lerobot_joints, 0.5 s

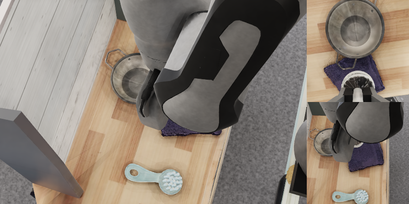R joints -1 3 -3 -169 2 161 46, 276 -23 83, -20 3 -98, -14 -99 0, 10. Camera 239 263 804, 9 -32 -94, -96 -29 0
{"j1.pos": -1.4, "j2.pos": 3.4, "j3.pos": -3.1, "j4.pos": -169.2, "j5.pos": 2.5, "j6.pos": 161.1, "j7.pos": 46.0, "grip.pos": 13}

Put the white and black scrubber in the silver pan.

{"j1.pos": -2.3, "j2.pos": 10.9, "j3.pos": -1.6, "j4.pos": -165.0, "j5.pos": 4.7, "j6.pos": 173.2, "j7.pos": 44.4, "grip.pos": 6}
